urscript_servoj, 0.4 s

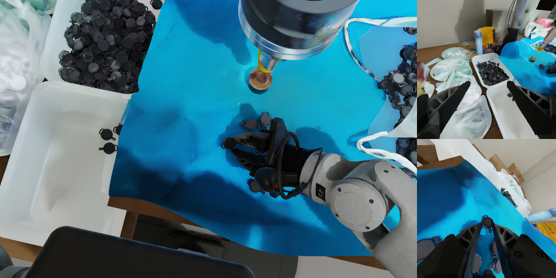R joints -89 -19 49 -126 -10 -8 26, 277 -43 31, 23 79 -56, 75 22 63, 24. L joints 133 -63 -167 -128 -18 49 -80, 254 408 217, 75 -31 -59, -37 -93 2, 82. Camera 116 -31 740, 22 5 -97, 22 -98 0
servoj([-1.5538, -0.3323, 0.8564, -2.1929, -0.1712, -0.1465, 0.4550]) # right
rq_move(182) # right
servoj([2.3190, -1.1010, -2.9135, -2.2280, -0.3206, 0.8604, -1.4035]) # left
rq_move(0) # left

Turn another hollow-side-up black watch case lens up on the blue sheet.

servoj([-1.5313, -0.3478, 0.8107, -2.2134, -0.6800, -0.3154, 0.3357]) # right
rq_move(190) # right
